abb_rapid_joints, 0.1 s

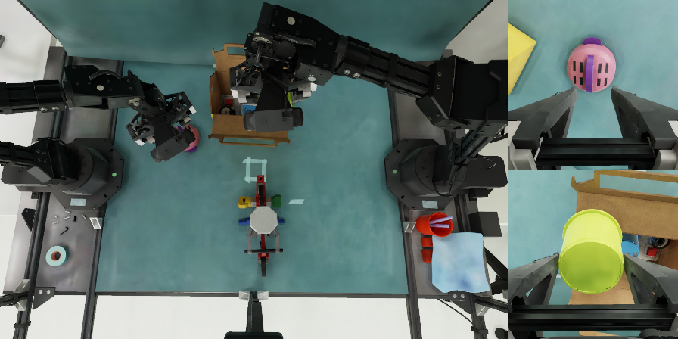R joints -13 22 -32 -2 107 -106, 112 -44 263, 1 -13 -99, -4 99 -13, 64. L joints 21 -12 39 -1 59 79, 96 205 122, 1 -7 -100, -53 84 -7, 35. Camera -152 -1 784, 21 0 -98, 0 -100 0
T_ROB_R: MoveAbsJ [-13.2,21.7,-32.3,-2.2,107.5,-106.5], vmax, fine, tool0;
T_ROB_R: g_MoveTo 64.4;
T_ROB_L: MoveAbsJ [21.0,-12.5,38.9,-1.0,59.3,78.6], vmax, fine, tool0;
T_ROB_L: g_MoveTo 35.0;

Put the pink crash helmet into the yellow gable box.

T_ROB_R: MoveAbsJ [-16.0,26.6,-39.5,-0.8,108.0,-107.2], vmax, fine, tool0;
T_ROB_R: g_MoveTo 24.3;
T_ROB_L: MoveAbsJ [22.2,-10.2,39.5,-0.5,57.7,80.2], vmax, fine, tool0;
T_ROB_L: g_MoveTo 34.2;
